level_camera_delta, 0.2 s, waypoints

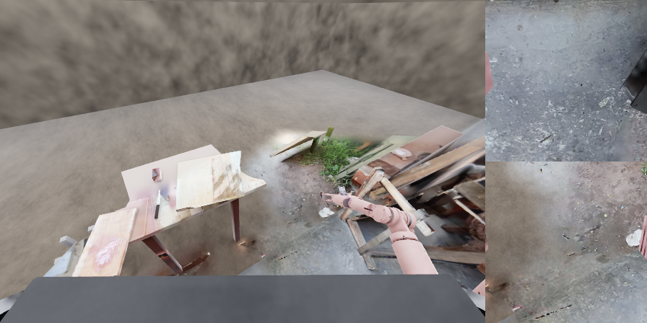R 460 722 520, 1 68 73, 100 -2 1, 81. L -709 735 -107, 0 100 1, 90 0 44, 81. Base. Camera 909, 0 68 73, 100 0 0

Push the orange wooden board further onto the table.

R500500500500500500500 L500500500 B510500489
